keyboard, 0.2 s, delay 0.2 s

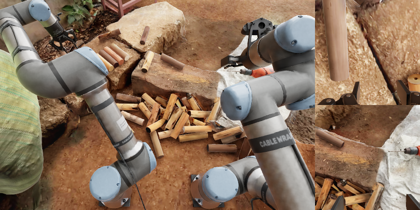R 295 524 472, 1 87 50, 100 -1 -1, 88. L -476 746 790, 27 96 -8, 85 -20 48, 57. Camera 964, 0 86 50, 100 0 0

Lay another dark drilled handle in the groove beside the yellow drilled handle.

L> a5 f6 w2 x1
